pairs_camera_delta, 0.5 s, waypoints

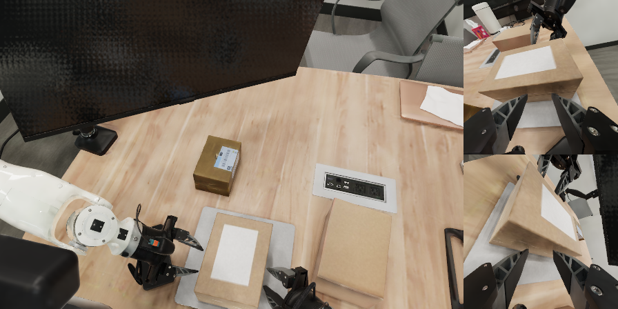R 93 288 726, -51 -18 84, 11 -98 -14, 44. L -87 245 742, 76 44 48, -26 88 -39, 45. Camera 839, 0 -59 -81

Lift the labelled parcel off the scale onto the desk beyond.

R: position x=-8 y=+0 z=+3 rotation rx=-0.4 ry=+0.2 rz=+0.1 grip=-1 | L: position x=+10 y=+2 z=+0 rotation rx=-0.1 ry=+1.1 rz=+0.1 grip=+1
